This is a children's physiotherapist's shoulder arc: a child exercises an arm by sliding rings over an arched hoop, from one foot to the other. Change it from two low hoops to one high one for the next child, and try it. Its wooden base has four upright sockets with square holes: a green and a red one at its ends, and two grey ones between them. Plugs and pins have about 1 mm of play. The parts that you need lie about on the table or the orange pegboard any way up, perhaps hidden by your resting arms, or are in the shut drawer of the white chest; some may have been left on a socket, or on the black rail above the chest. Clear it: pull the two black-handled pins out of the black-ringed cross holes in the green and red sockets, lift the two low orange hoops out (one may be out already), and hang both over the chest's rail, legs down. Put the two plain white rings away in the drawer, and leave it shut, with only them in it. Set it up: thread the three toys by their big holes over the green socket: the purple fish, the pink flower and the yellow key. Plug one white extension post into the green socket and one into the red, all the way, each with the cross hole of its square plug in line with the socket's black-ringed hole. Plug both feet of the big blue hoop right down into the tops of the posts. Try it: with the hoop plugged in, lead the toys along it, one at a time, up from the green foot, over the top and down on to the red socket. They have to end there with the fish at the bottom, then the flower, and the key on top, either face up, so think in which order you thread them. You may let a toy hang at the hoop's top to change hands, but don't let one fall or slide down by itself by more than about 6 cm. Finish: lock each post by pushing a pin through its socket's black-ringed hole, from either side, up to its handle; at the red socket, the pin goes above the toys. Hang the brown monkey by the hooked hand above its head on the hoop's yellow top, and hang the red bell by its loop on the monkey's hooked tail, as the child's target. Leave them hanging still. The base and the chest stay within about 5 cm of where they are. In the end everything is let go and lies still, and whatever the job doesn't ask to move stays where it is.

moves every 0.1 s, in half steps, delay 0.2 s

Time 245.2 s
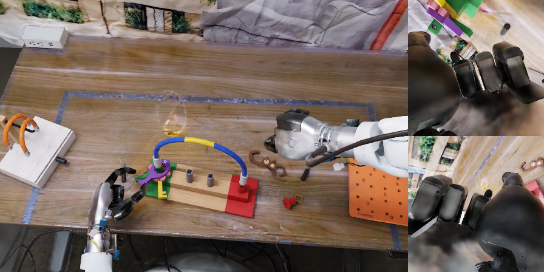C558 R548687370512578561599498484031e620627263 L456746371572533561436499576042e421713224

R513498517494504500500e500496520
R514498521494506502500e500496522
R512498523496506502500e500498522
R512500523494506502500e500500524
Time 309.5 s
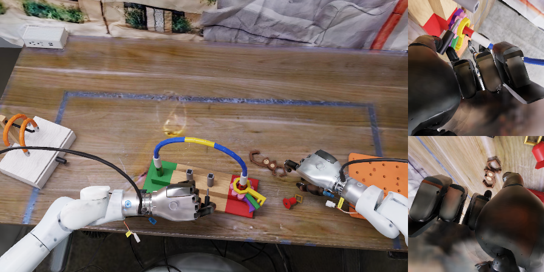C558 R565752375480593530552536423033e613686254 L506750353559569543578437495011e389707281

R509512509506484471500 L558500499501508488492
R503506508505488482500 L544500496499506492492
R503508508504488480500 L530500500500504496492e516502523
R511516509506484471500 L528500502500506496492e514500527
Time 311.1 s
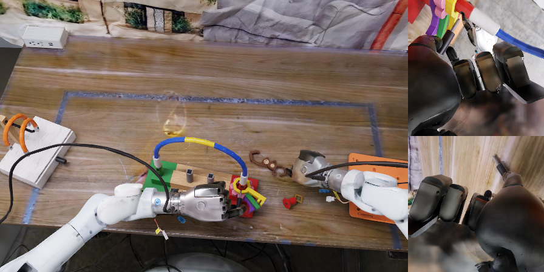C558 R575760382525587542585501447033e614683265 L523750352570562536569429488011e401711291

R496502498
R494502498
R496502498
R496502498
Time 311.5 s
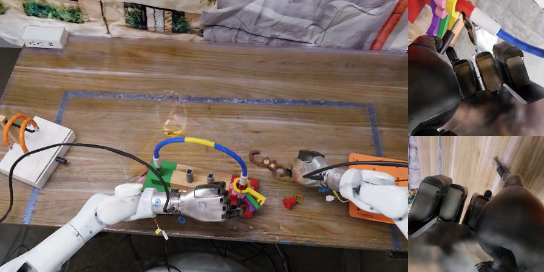C558 R575761382527587542585499448033e614683266 L523750352570562536569429488011e401711291

R496502498
R496504496
R496504496
R496502498
R496502498
R496502498
R496502498
R496502498
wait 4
L500500506495502492492
L501500512493506485492
L501504514495504488492
L501506508
hold
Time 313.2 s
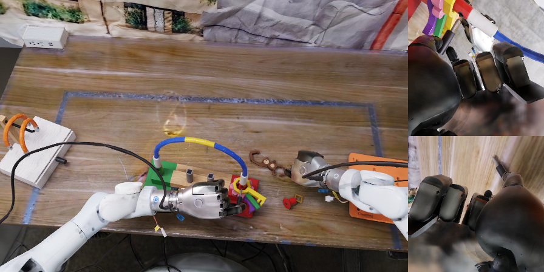C558 R575761382527587542585499448033e614683266 L523750354575558533564424489011e403711293

hold
hold
L504500500
L506502502
L504502506
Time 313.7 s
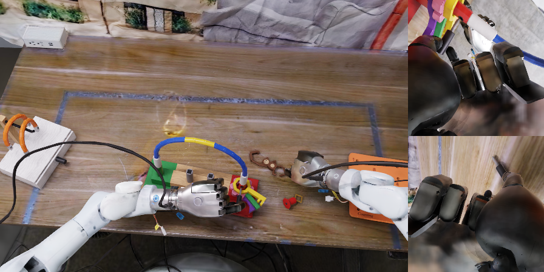C558 R575761382527587542585499448033e614683266 L523750354575558533564424489011e404711294

L503500508
L503500508
L503500508
L502502506e495492514
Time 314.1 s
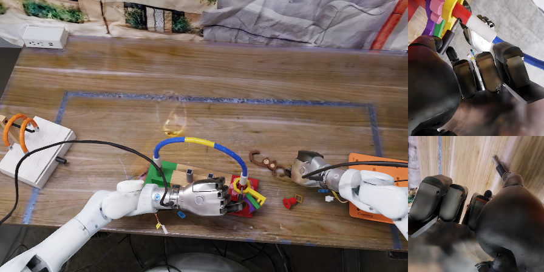C558 R575761382527587542585499448033e614683266 L524750355575557533563423489011e405711295

L502502506e495490514
L502504502
hold
hold
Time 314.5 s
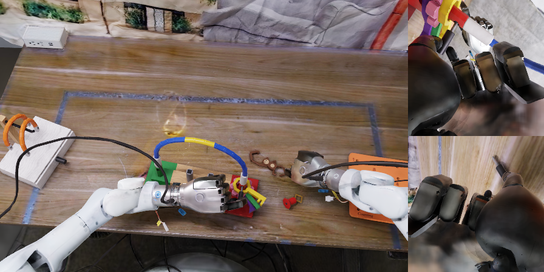C558 R575761382527587542585499448033e614683266 L524750357575557533563424489011e405710297

hold
hold
hold
L500500500
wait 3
L500500506
L503502512
L503502514
L503502514
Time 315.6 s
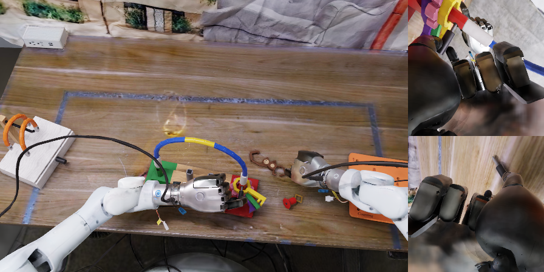C558 R575761382527587542585499448033e614683266 L524750358575557533563423489011e405710298

L503502514
L503504516
L501504508
L500502504e495492508
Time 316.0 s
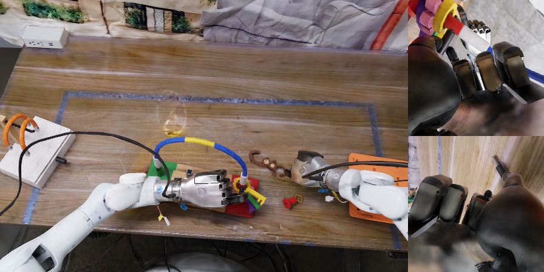C558 R575761382527587542585499448033e614683266 L525750360575557532563423489011e407710300

Le493494507
L498504502
hold
L498504502
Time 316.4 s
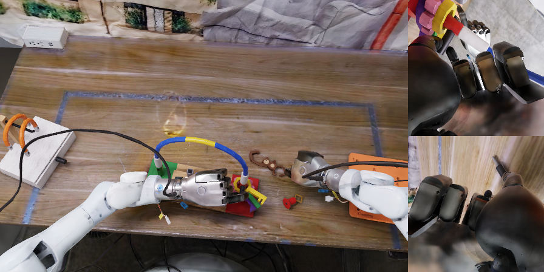C558 R575761382527587542585499448033e614683266 L525750361576557532563423489011e407709302

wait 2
L498502502500500500515
L498502502500500500515
L498502502500498502512
hold
L500494500
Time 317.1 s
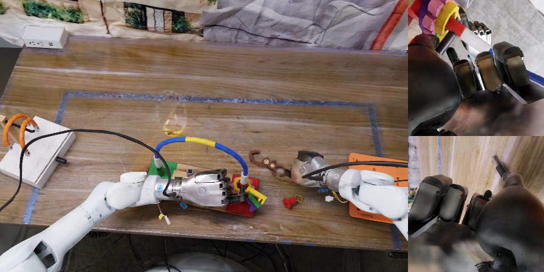C558 R575761382527587542585499448033e614683266 L525751361575558532564424489020e407709302

L500496500
L500496500
L494490500500500498505
L486484503500502498505
L474474504500502498505
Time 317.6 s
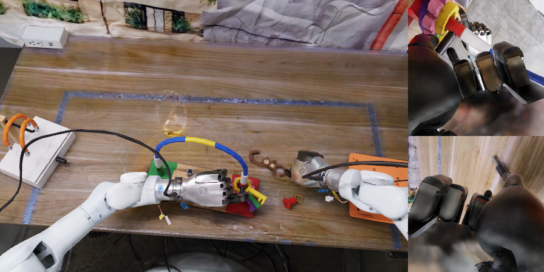C558 R575761382527587542585499448033e614683266 L525750361575558533564424489022e406709301

L466466505
L466464505
L468470501
L482484499
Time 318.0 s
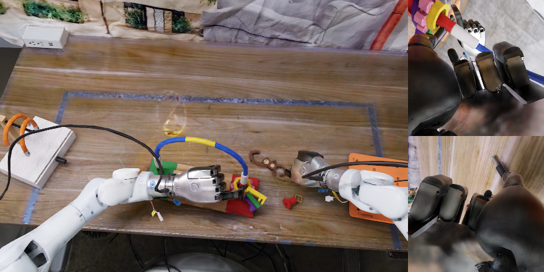C558 R575761382527587542585499448033e614683266 L519745362576557532563423489026e402707301

L494494500e488490505
Le492492505
hold
hold
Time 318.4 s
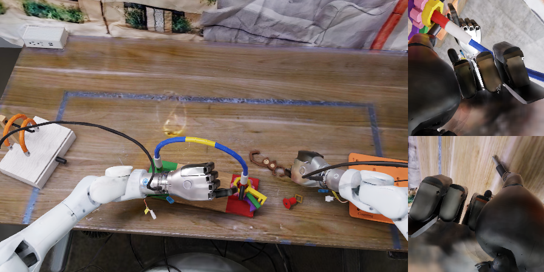C558 R575761382527587542585499448033e614683266 L517743362576557532563423489026e399705301

hold
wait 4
R500506500
R502512502
R502516502500498500500
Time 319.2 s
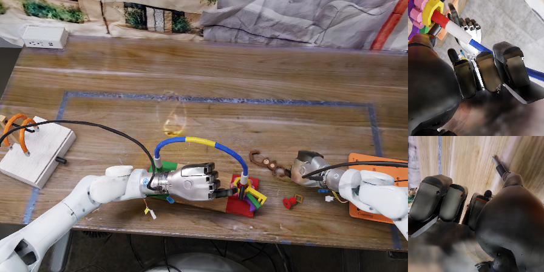C558 R575761382526587542585499448033e614683266 L517743362576557532563423489026e399705301

R504516504
R504512504
R504512504
R506514505
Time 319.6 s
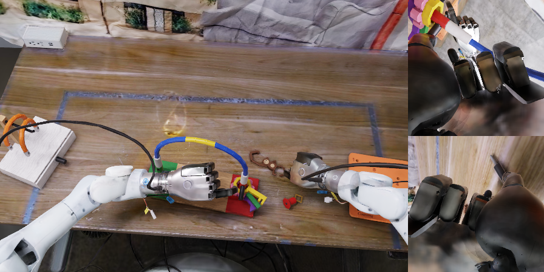C558 R574764382526587542586499449033e613684266 L517743362576557532563423489026e399705301

R506516505
R504516504
R504516504
R504516504500498500500
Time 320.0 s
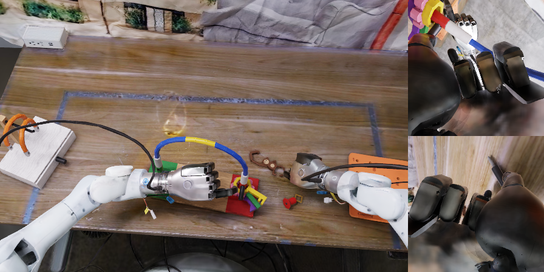C558 R575766383526587542586499449033e612686267 L517743362576557532563423489026e399705301

R504510504
R506510504
R506512504
R506516504
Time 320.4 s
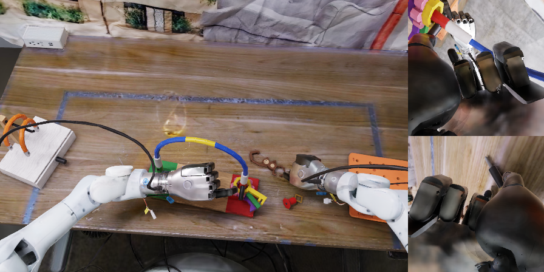C558 R575768383525587543586500450033e612687268 L517743362576557532563423489026e399705301

R504514504
R504512502
R500500500
R500500500
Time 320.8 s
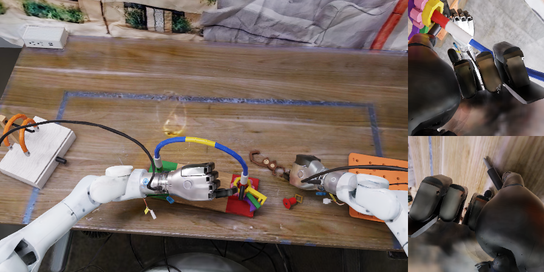C558 R575770384525587543586500450033e611688268 L517743362576557532563423489026e399705301

hold
hold
R504504500
R506508498
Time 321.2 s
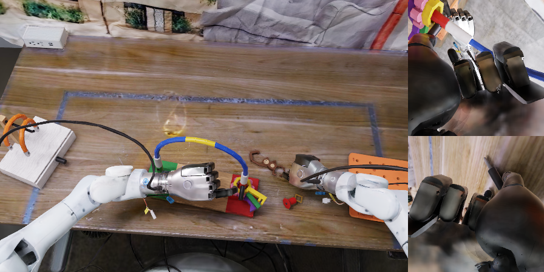C558 R575770384525587543586500450033e611688269 L517743362576557532563423489026e399705301

R508512497
R508514497
R508512495
R500500500500500500500
hold
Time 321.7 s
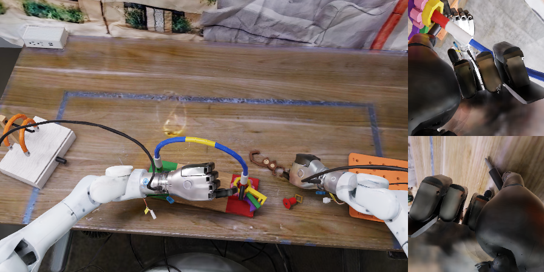C558 R575770385524587544587501450033e611688269 L517743362576557532563423489026e399705301

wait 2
R506502498500500500490
R508502495500500500490
R508502495500500500490
R508500499500500500494
R506500502500500500483
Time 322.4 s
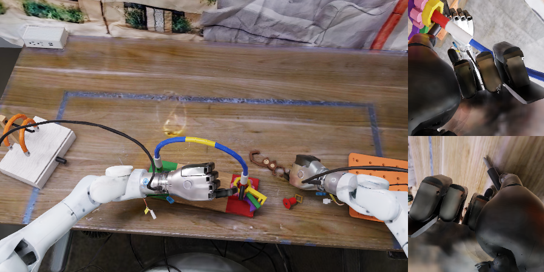C558 R575771384524587543587501450019e611688268 L517743362576557532563423489026e399705301

R506500502500502498486
R504500502500500498493
R502498502500500500493
R500498502500500500493
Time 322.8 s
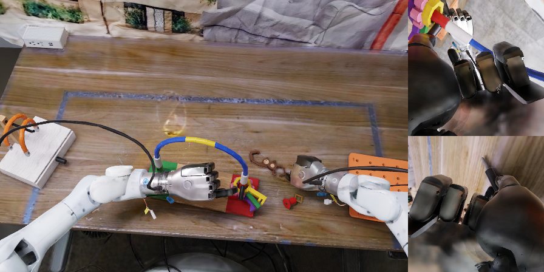C558 R576771384525587543586500450010e611688268 L517743362576557532563423489026e399705301

hold
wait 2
R496484500502500502493 L476494496492496501500
R492468499 L453488494486490499500
R479456494507502507493 L435486493480488502500
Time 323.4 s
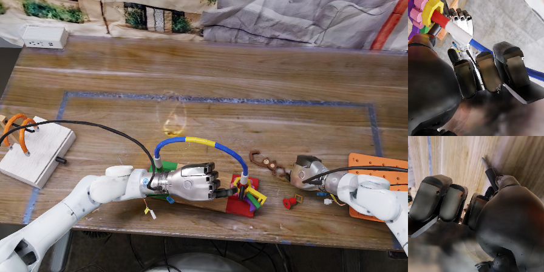C558 R576771384524587543586501450010e611687267 L516742362576557532563423491026e397704300

R467450489511504511493 L431484490476488500500
R471464486509502509493 L445486494482490499500
R464468477509500511493 L448490496482490501500
R456462471513500517493 L445486494478490500500
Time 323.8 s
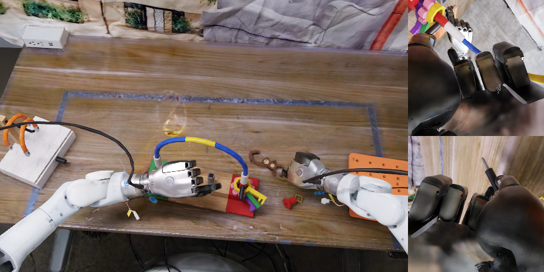C558 R570762382519586547585509449010e613685262 L503738361573562530562422507026e388700294

R455464467513500517493 L444488499480490502500
R457470461511500515493 L448490498480492502500
R454466458511498517493 L448486500478492500500
R452468458511498517493 L450488502480490500500
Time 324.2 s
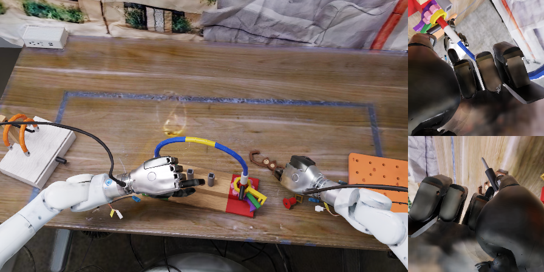C558 R562755377510583555583523449010e614684254 L493735361571565525561424523026e381695289

R454470458509498517493e490510445 L452492502480490500500
R450468456511496517493e487514443 L452492502478492500500
R454468458511496517493 L454492504478492500500
R452472458509496517493 L454494506478492500500
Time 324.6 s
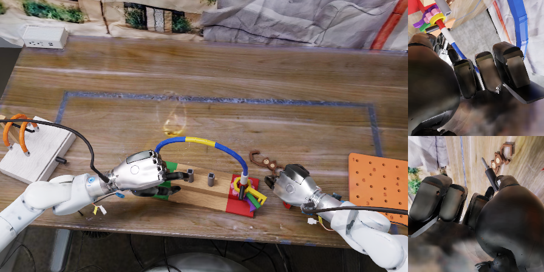C558 R552749369499579561581537454010e613684244 L484732362571568519558428539026e376690286

R448474456509496517493 L454496506478492500500
R448476458509496517493 L456496508478492500500
R445480460509496517493 L459498509478492500500
R441480463509496517493 L459500509478492500500e493492491
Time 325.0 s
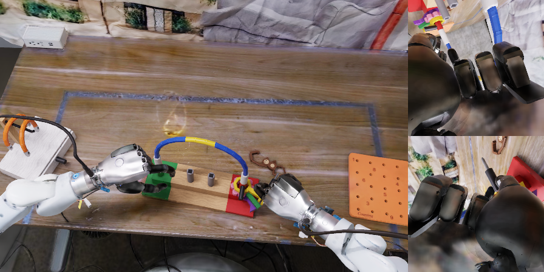C558 R542743361487574566577550459010e610687235 L475730364571569513554435553026e373685285

R441484463509496517493 L461500509478492500500e495496490
R437490465507496517493 L463498511478492498500
R431494469507494517493 L463500515478492498500
R432494473507494515493 L465504513478494500500
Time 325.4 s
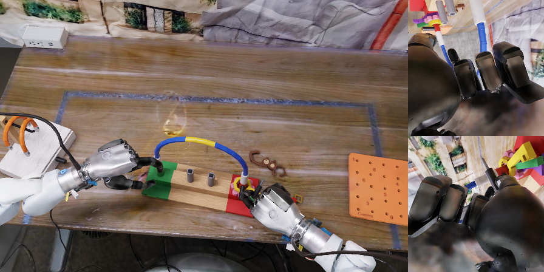C558 R531740355478567571571561465010e606691230 L468728366572570505550444566026e371682284

R430498482505494514493 L469504513478494500500
R427502486505494514493 L469502517478492500500
R429502490505494514493 L471504516478492500500e500504494
R429508496503496512493 L473506516478492500500e504510494
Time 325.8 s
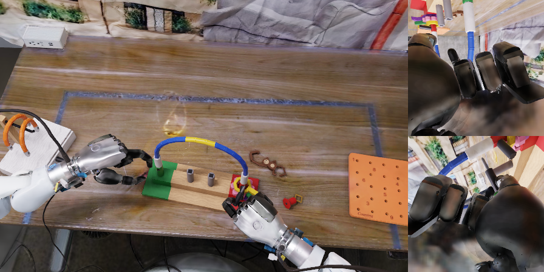C558 R517739351469561573566569471010e601697228 L462728369572569498545455577026e370681284

R428512502503496510493 L476504520478492498500
R430514504503494508493 L476506520480492498500
R433516511502494506493 L480508522480492500500
R431518518502494506493 L482510526478490500500
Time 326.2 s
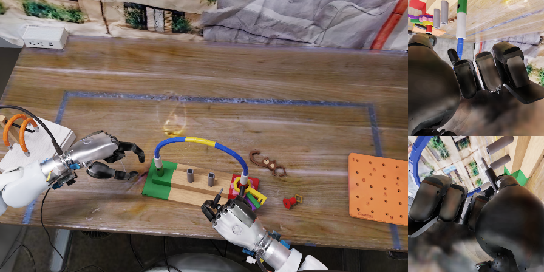C558 R504741351462558573563574474010e594705231 L457728373574567491540467586026e370681284

R431518518502494506493 L484510527478490500500
R434520521500492502493 L488512527478492500500e508514501
R432520528498490500493 L492514531478490500500e510518503
R436516529500492500493 L493508537480488500500
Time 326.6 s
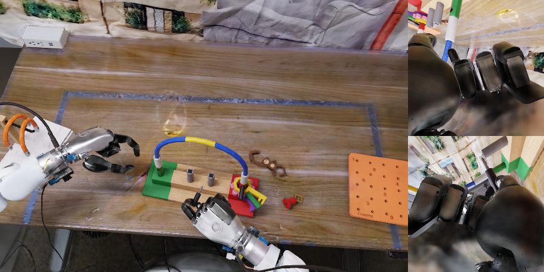C558 R491745354458556571562576477010e586712237 L454730378574565485535482592026e370681285

R436514531500490498493 L497512538480488502500
R438514527498488496493 L507512540480490500500
R448508528500490496493 L509512533482492499500
R458504523500490496493 L508510525488494501500
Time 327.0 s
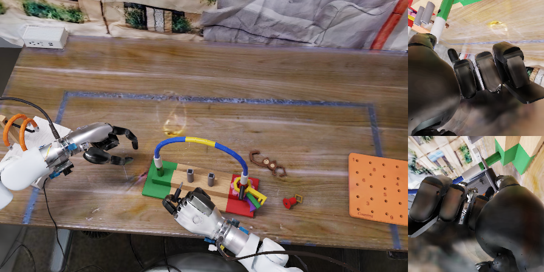C558 R478749359454557568564574481010e580717247 L453733386576563482527496596026e372683287

R465504517500492496493 L504506520492494501500
R473502516500494498493 L507504515494496498500e510516501
R481502510 L507504509494498500500e508516501
R485502507500496498493 L503502510
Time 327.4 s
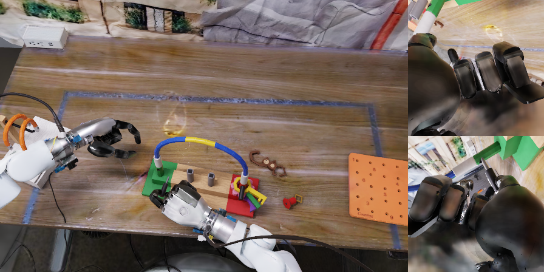C558 R471749363451559565566573484010e577719255 L455734390576561480523503597026e373684288

R485502507500494498493 L499502508498498500500
R487502509 L502504506498498500500
R489500507500496498493 L500504506496498500500
R488502505 L502502504
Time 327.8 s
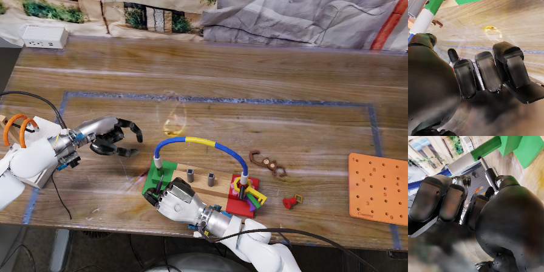C558 R468750365450559563567572486010e575720258 L455735391576561480522505597026e375686289

R487500507500496498493
R490502505
R496500502
hold
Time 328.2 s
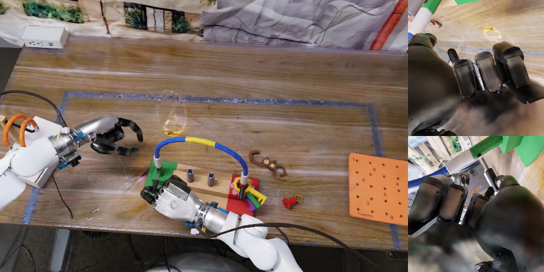C558 R466750365449560562568572487010e574720261 L455735392577561479522506597026e375686289

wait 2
R500504506
R501504512
R501502510
R501500508
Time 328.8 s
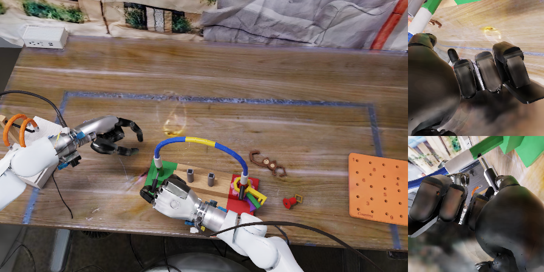C558 R466750366449560562569572487010e574720262 L455735392577561479521506597026e375686289

R501500508
R501500510
R501498510
R503500510
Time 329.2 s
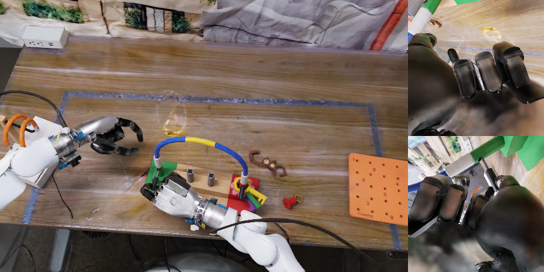C558 R466750368449560562569572487010e574720263 L455735392577561479521506597026e375686289

R503500510
R503502508
R502502504
hold
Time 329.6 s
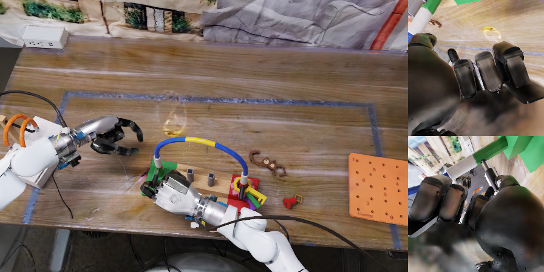C558 R466750369449560562569572487010e573720264 L455735392577561479521506597026e375686289

hold
R502502506
R503502512
R503502510
R503500510
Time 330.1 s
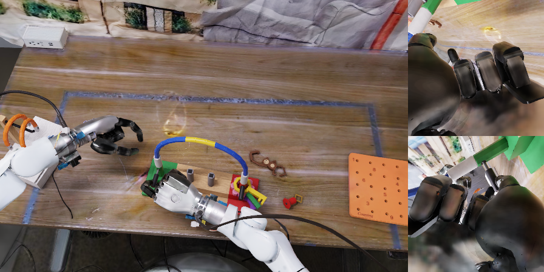C558 R466750370449560562568572487010e573720265 L455735392577561479521506597026e375686289

R503500514
R503502512
R503502512
R503500512
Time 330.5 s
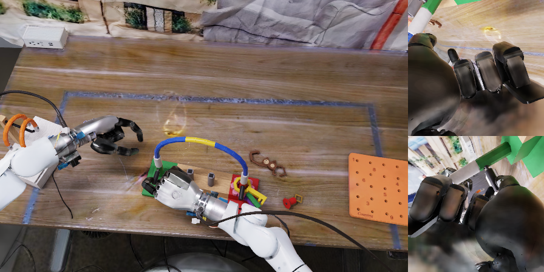C558 R467750372449560562569572487010e573720267 L455735392577561479521506597026e375686289

R503500510
R502502504
R502502504
hold
